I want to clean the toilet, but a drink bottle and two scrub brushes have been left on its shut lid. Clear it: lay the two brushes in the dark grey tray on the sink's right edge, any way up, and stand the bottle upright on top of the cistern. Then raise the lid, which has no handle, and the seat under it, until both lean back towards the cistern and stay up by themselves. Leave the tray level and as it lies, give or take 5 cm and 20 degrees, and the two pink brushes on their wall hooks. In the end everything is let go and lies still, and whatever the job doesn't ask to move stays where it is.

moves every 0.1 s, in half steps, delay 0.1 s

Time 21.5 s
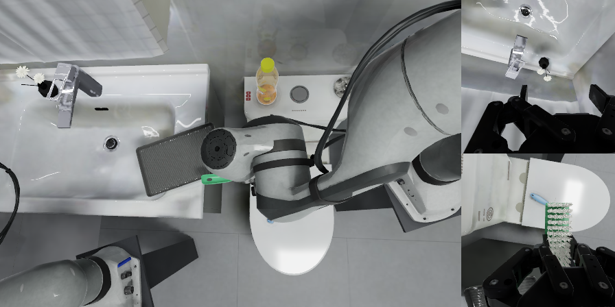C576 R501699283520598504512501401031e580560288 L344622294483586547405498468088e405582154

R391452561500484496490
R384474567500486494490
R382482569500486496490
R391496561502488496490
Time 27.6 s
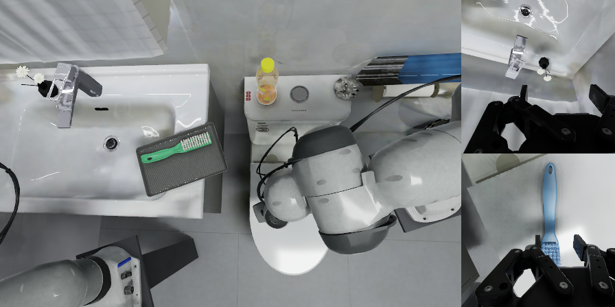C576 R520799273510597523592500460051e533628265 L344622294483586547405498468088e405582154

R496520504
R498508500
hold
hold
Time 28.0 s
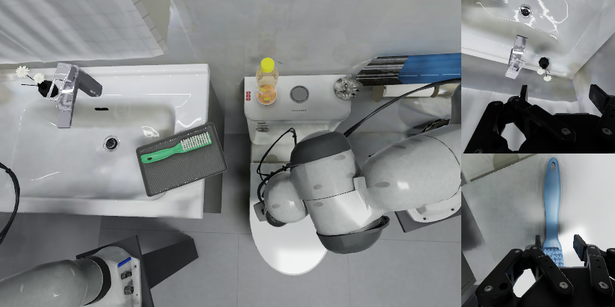C576 R519804274509597523592501460051e533634264 L344622294483586547405498468088e405582154

R502514502
R501526508498498500500
R501534510
R499530508
R500526506
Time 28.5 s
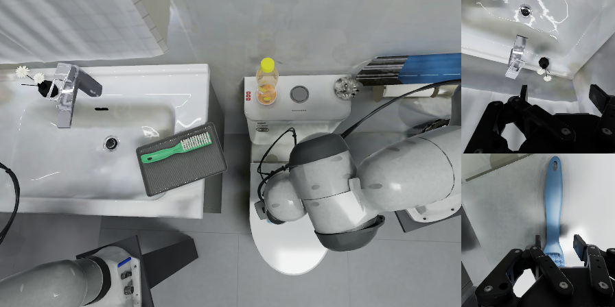C576 R520808275509597522592500461051e533639265 L344622294483586547405498468088e405582154

R500526504
R502526504
R500524504
R498514502
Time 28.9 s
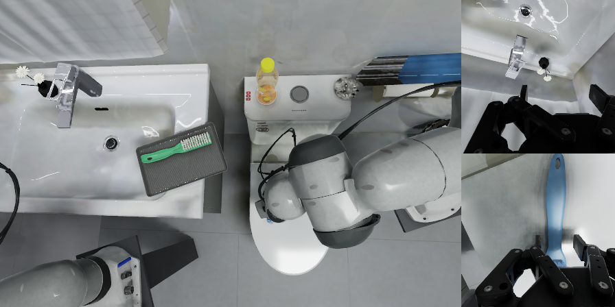C576 R520812276509597523592500461051e533643265 L344622294483586547405498468088e405582154

R498508500
hold
hold
hold
R500500498500500500460
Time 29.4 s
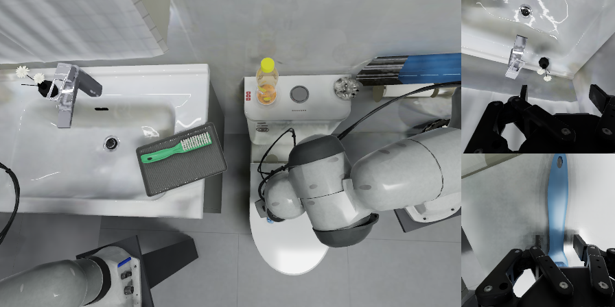C576 R520814277509597522592501461051e533645266 L344622294483586547405498468088e405582154

R500500498500500500460
R500500500500500500460
R500500500500500500462
R500500500500500500472
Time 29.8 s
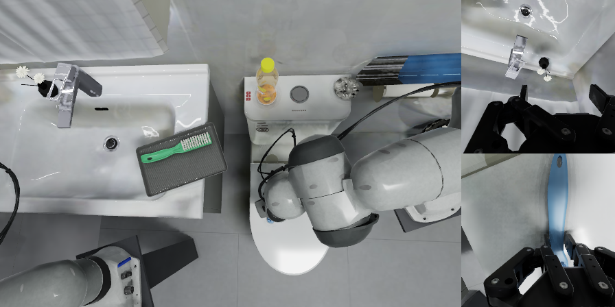C576 R520814277509597522592501461024e533644266 L344622294483586547405498468088e405582154

R500500500500500500479
R500480500500500500480
R500460500500500500480
R496418502500502500490
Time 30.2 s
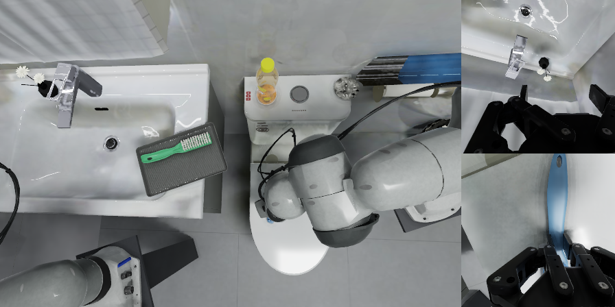C576 R520812276509597522592501461020e533642266 L344622294483586547405498468088e405582154

R494392502500504500490
R486372505500510498490
R481366507500514498490
R475366506500518498490
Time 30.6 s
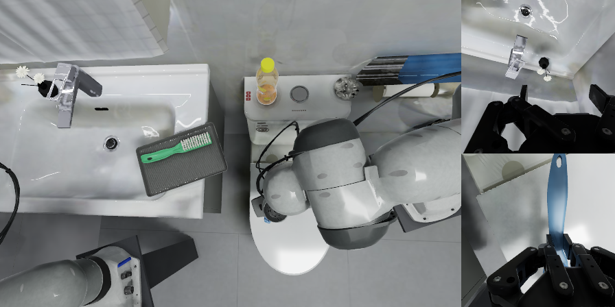C576 R517791277509597522590501456019e534621269 L344622294483586547405498468088e405582154

R475368506500520498490
R476370502500524496490
R472368504500524498490
R471368508500524498490
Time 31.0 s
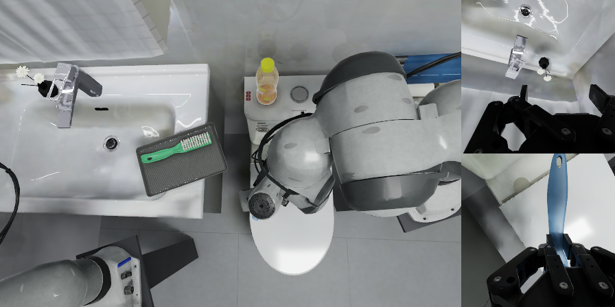C576 R510764278513597520582501442019e540596282 L344622294483586547405498468088e405582154

R472370504500526498490
R466372501498528496490
R459374505498528498490
R449380510498526498490
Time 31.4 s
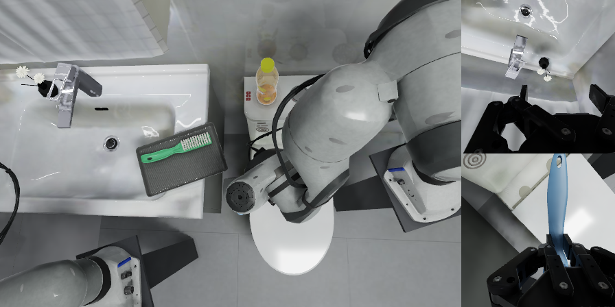C576 R502737279517597517568501427019e553578289 L344622294483586547405498468088e405582154

R441384509500526498490
R425396512500526498490
R413404515500526498490
R396430520500524498490
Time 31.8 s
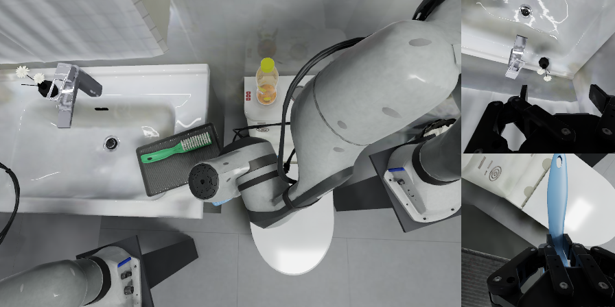C576 R488714282519597513553501415019e561571292 L344622294483586547405498468088e405582154

R384448521500522498490
R374476522500522498490
R370486526500520498490
R378500522500516498490
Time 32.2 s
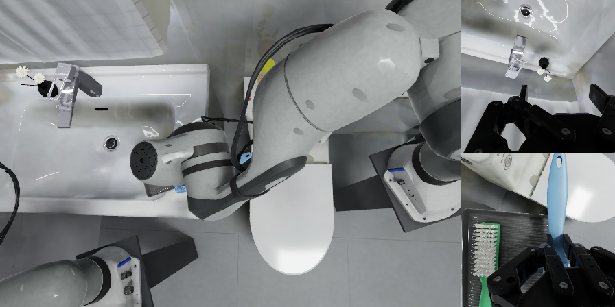C576 R464705286521597509538500408019e553579294 L344622294483586547405498468088e405582154

R386510519500512498490
R425532514502508498490
R457544509
R488540503
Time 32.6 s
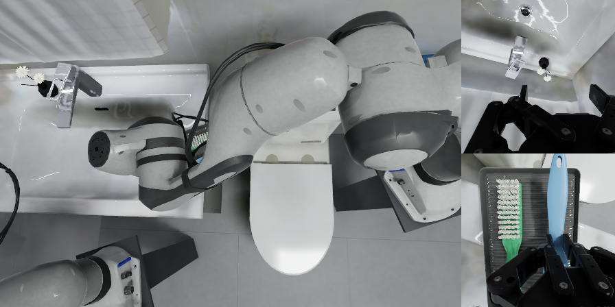C576 R446708290522597507531500405019e541595294 L344622294483586547405498468088e405582154

R492528503
R496510506
R498502504
hold
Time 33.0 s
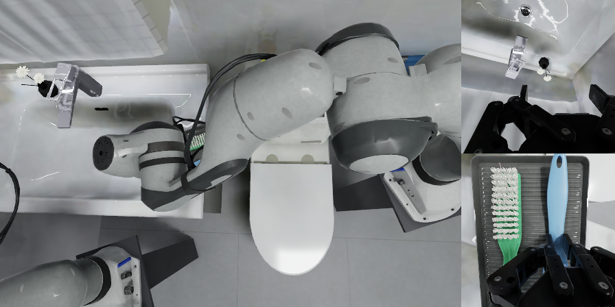C576 R444715290523597507531500405019e538600294 L344622294483586547405498468088e405582154

hold
hold
hold
hold
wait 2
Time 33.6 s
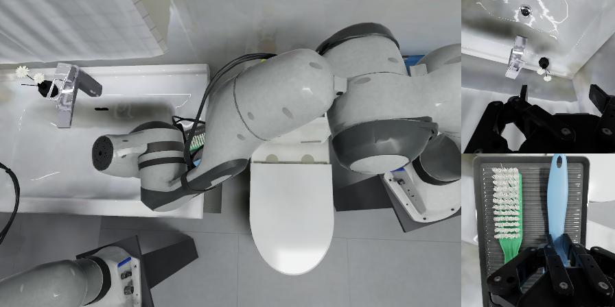C576 R444714290523597508531501405019e538599294 L344622294483586547405498468088e405582154

hold
R500500500500500500525
R500500500500500500525
R500500500500500500524
R500500500500500500516
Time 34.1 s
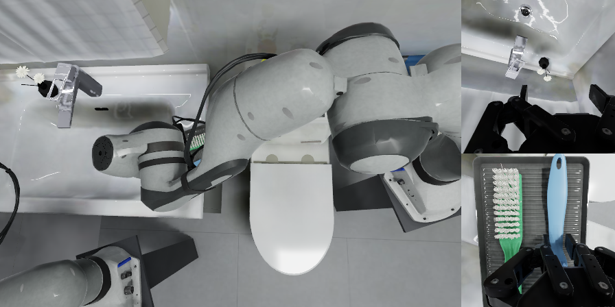C576 R444714290523597508531501405033e538599294 L344622294483586547405498468088e405582154

R500480498500500500506
R502462498
R520444474
R538446447
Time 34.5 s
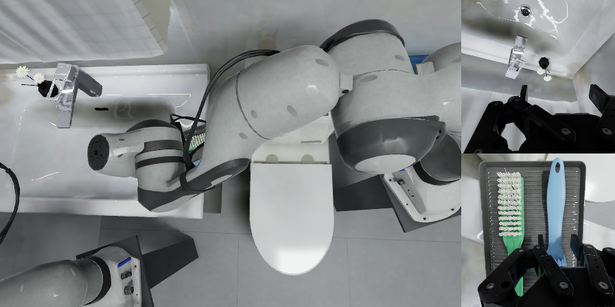C576 R444709289522597508531501405044e540596293 L344622294483586547405498468088e405582154

R561492419502500502500
R568536407504500504500
R572570405505502506500
R568564409505502508500
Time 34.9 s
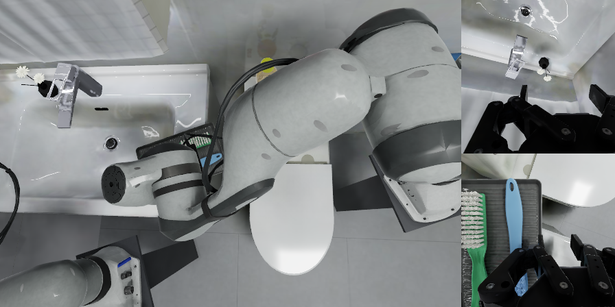C576 R456709273522597510531503405044e545587288 L344622294483586547405498468088e405582154

R567558415505502508500
R569568417507502509500
R564578423507502509500
R562580425507502509500
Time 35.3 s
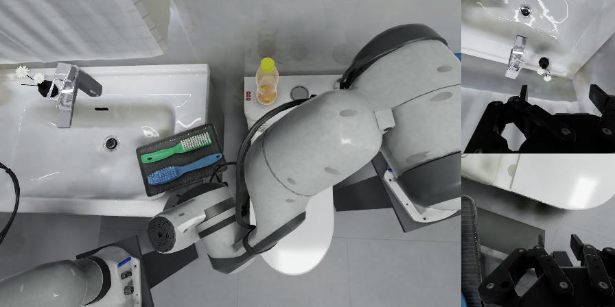C576 R469721257518597514529508405044e547585282 L344622294483586547405498468088e405582154

R560582427507504509500
R562586427507504509500
R560588429507502509500
R560588433509502511500
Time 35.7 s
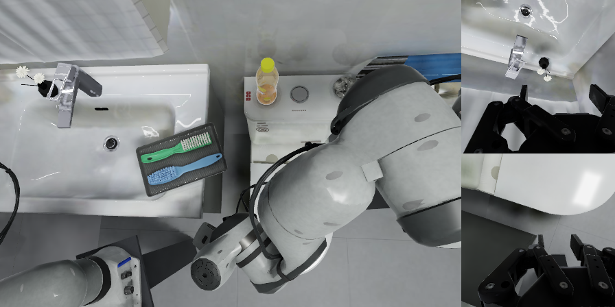C576 R485740239512597519526516405044e545590270 L344622294483586547405498468088e405582154

R558588432509502511500
R560590429509502511500
R558590432507502509500
R555592434507502509500
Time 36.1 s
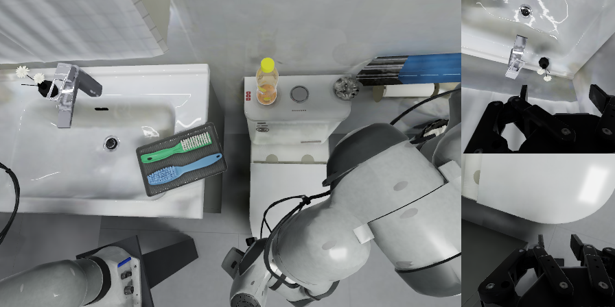C576 R499758225506596526524524406044e545600255 L344622294483586547405498468088e405582154

R558592432507504509500
R556592432509504511500
R556592430507502511500
R556594432507502509500
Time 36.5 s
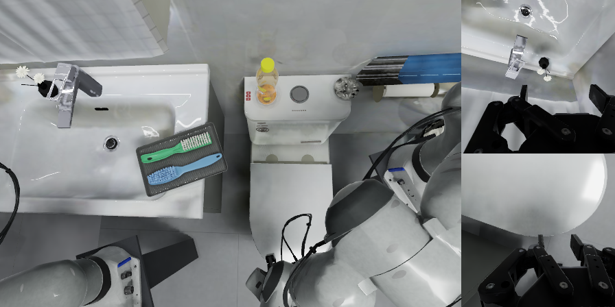C576 R512776212501595531520530407044e549615239 L344622294483586547405498468088e405582154

R557596434505502506500
R555596434507502507500
R558596432505502506500
R558596432505502506500
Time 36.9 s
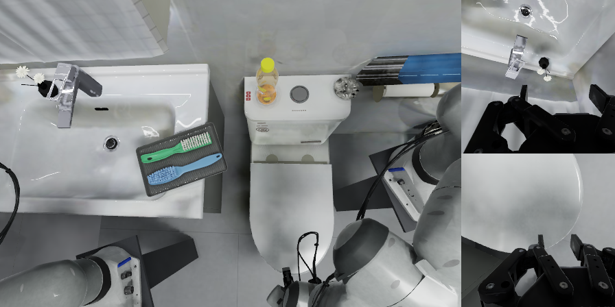C576 R525795199497593536518536408044e557634227 L344622294483586547405498468088e405582154

R553586440505502506500
R547578446504502504500
R531554458
R520538472502502500500
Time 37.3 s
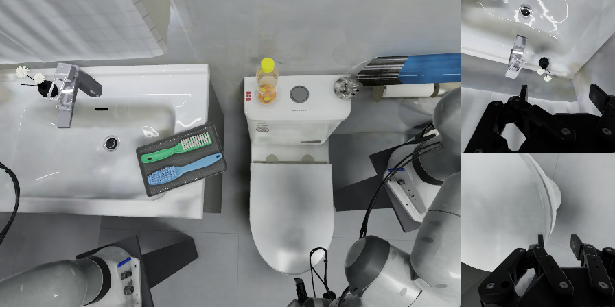C576 R535810188493592539516539409044e566652222 L344622294483586547405498468088e405582154

R507516489
R504506494
hold
hold
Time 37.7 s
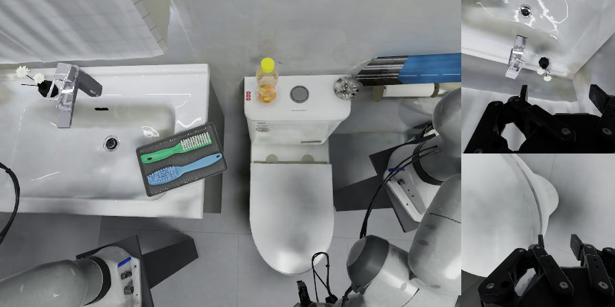C576 R537815185493592540515540410044e569659222 L344622294483586547405498468088e405582154

hold
hold
hold
R504520506498500498477
R505538514498500500477
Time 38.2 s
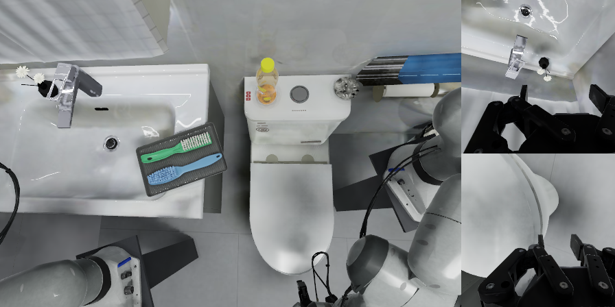C576 R538815185493592539515540410042e569659222 L344622294483586547405498468088e405582154

R502546522500500500481
R500538524500498500491
R496516520
R494504520
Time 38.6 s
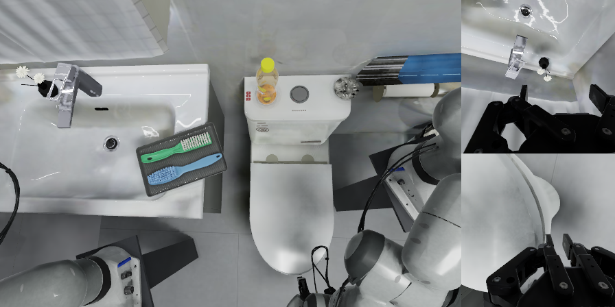C576 R539823190494592539516540410021e569665224 L344622294483586547405498468088e405582154

R494500520
R494498522
R494498530
R491498537
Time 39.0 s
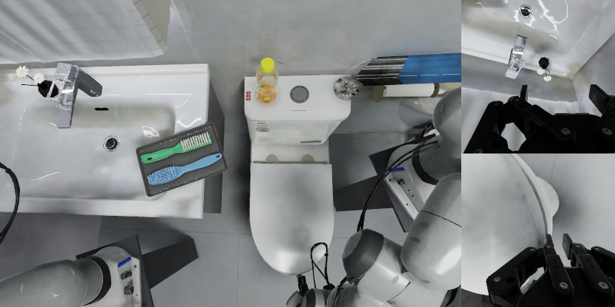C576 R538823191494593537516537409020e568663224 L344622294483586547405498468088e405582154

R491484537508502503500
R491470537510502503500
R493448540514500505500
R493434540514500505500
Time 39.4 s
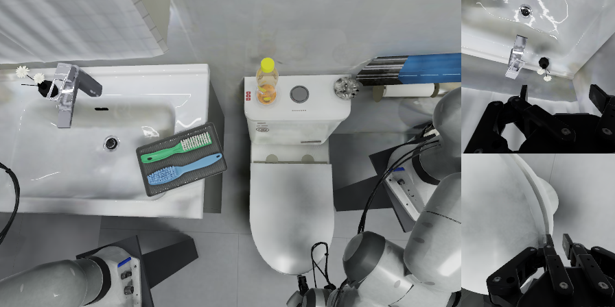C576 R538819191493593536515537408020e568658223 L344622294483586547405498468088e405582154

R493426542515502507500
R492424544516504505500
R492426546516502505500
R492426546516502505500
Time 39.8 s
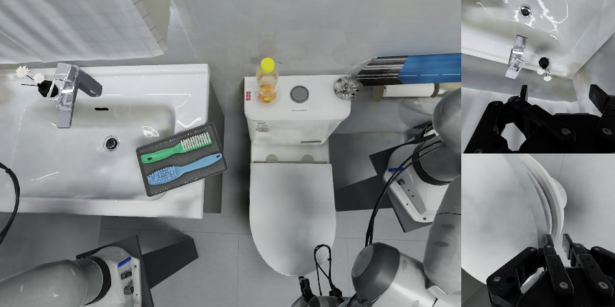C576 R538805193491591541513542410020e568644219 L344622294483586547405498468088e405582154

R492426548515502507500
R494426546517504507500
R494426546518504505500
R494428548518504505500
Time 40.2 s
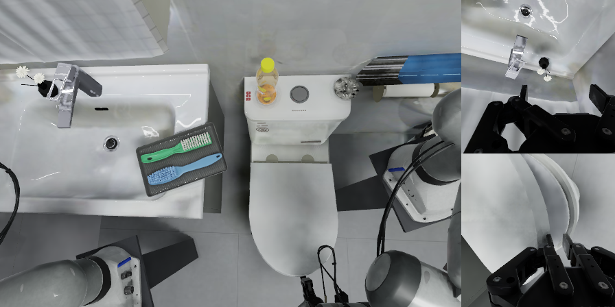C576 R538790197488587548510549414020e569630218 L344622294483586547405498468088e405582154

R496430550518504503500e516442499
R496430552520504506500
R495430556522506506500
R495432558522506504500
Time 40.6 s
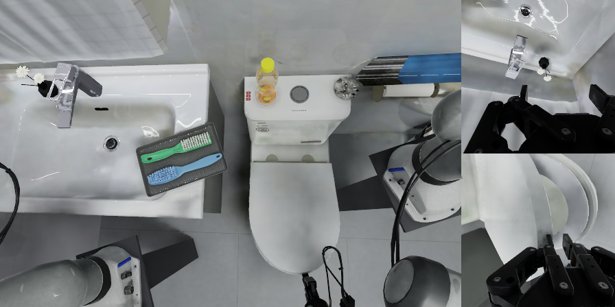C576 R538776202487581557506558419020e572619218 L344622294483586547405498468088e405582154

R495434560522506502500
R495434560522506502500
R497436562522506504500
R497438562522506504500
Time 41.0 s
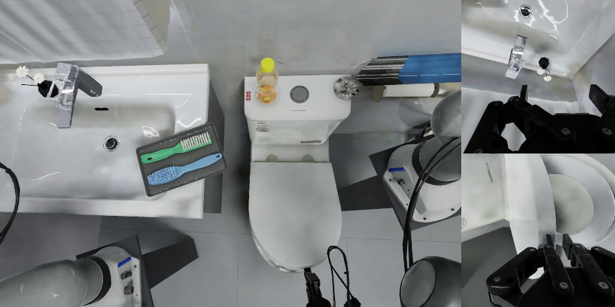C576 R538762210488573567502567426020e574611219 L344622294483586547405498468088e405582154

R497440564520504504500
R497442564518506501500
R497442566518506501500
R497442566518506499500
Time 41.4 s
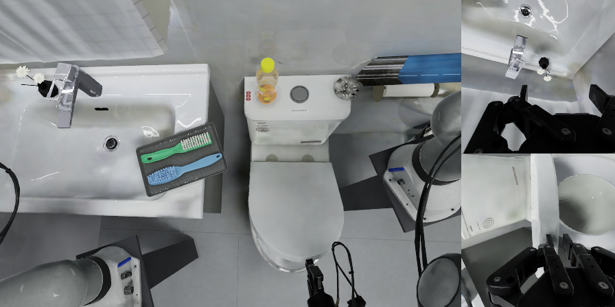C576 R538750219490565575498576435020e576603221 L344622294483586547405498468088e405582154

R499448562518504499500
R499448564516504499500
R499450564516504501500
R499450566514504501500
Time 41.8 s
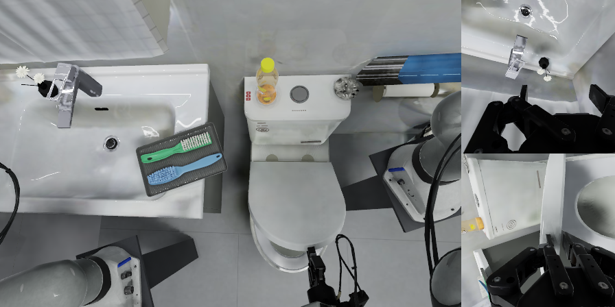C576 R538738230493556582497583444020e577597224 L344622294483586547405498468088e405582154

R499452566512504499500e494466526
R499454566510504499500
R499456566508504499500
R499458566508502499500
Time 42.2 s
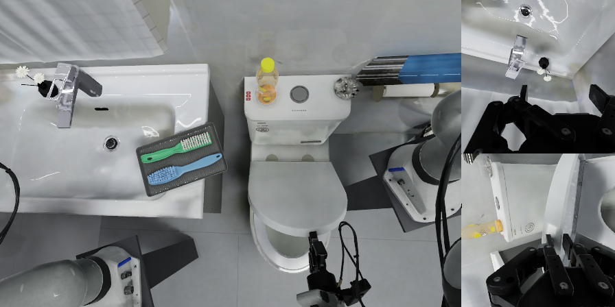C576 R538729241495550586496586450021e577591228 L344622294483586547405498468088e405582154

R499460566506500498500
R499462568506502498500
R500464568
R499464566
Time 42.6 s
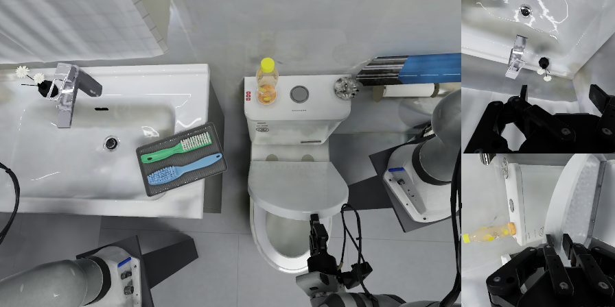C576 R539720255498546589496589454021e578583235 L344622294483586547405498468088e405582154

R500468568500500498500
R500468570
R498472570496502498500
R499472568494500500500
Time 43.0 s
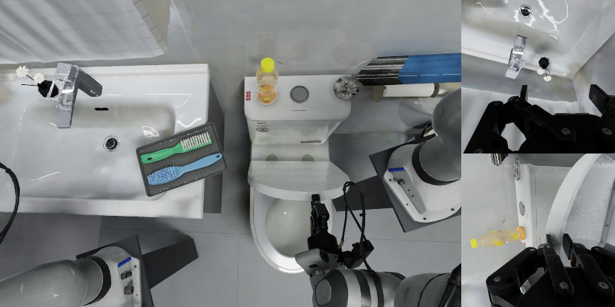C576 R539714269500546589497589454021e579575243 L344622294483586547405498468088e405582154

R498474570492500499500
R500476572494500500500
R500480572492500499500
R500482572490500499500e508466569
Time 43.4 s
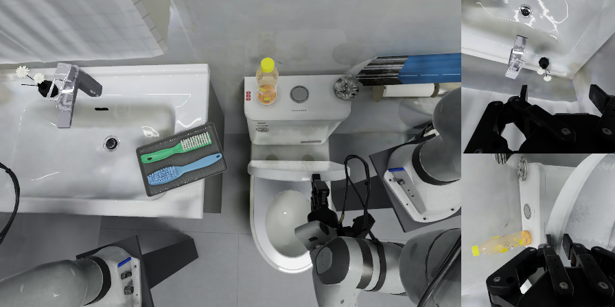C576 R540709283501550586497586450021e581567254 L344622294483586547405498468088e405582154

R500484572486500499500
R500486574486500499500
R498488574484498499500
R498490572484498501500
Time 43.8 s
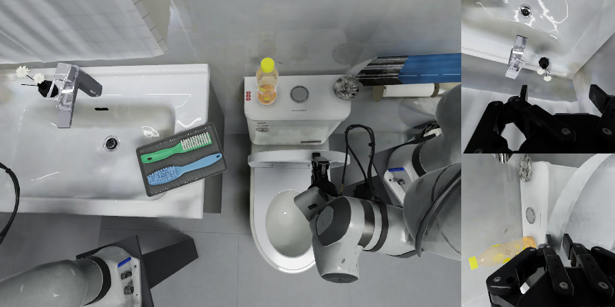C576 R540707295502557582498582443021e584561267 L344622294483586547405498468088e405582154

R498492574482500501500
R498494576482498501500
R498498572484498501500
R499500568484498501500
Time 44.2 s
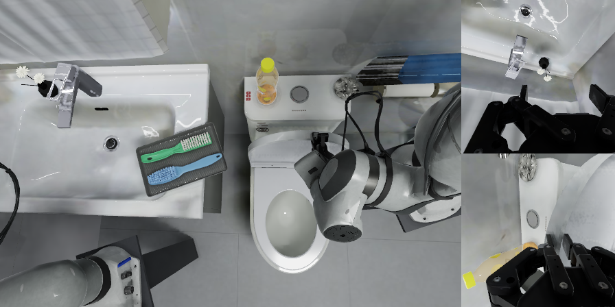C576 R540706310502567574498574433021e590556282 L344622294483586547405498468088e405582154

R498500552488500499500
R497500536492500499500
R495500516
R496500504
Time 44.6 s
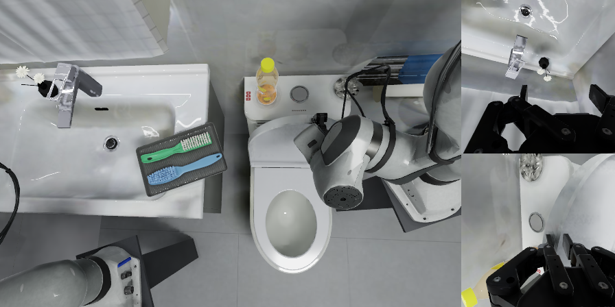C576 R541706321502574567499567426021e595555291 L344622294483586547405498468088e405582154

hold
hold
hold
hold
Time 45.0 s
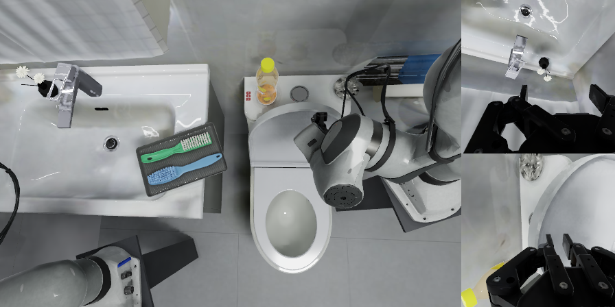C576 R541706321502574567499567426021e595555291 L344622294483586547405498468088e405582154

hold
hold
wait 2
R499486488
R500470472
